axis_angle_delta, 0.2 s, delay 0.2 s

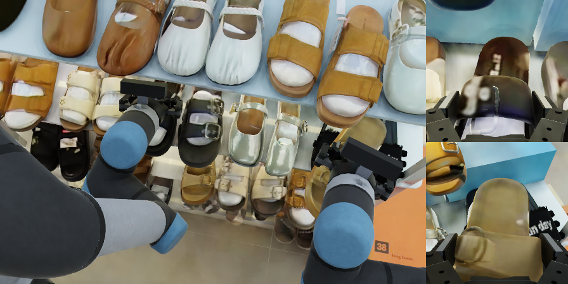R 424 -195 547, 70 -23 -68, -31 -95 0, 73. L 535 243 419, 72 4 -70, 6 -100 0, 65. Camera 114 24 1300, 35 7 -93, 20 -98 0

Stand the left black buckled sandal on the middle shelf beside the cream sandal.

right position: 0.0 0.0 0.0; gripper: 3.4
left position: -0.1 0.0 0.0; rotation: 0.10 0.99 -0.04 0.5; gripper: 7.9
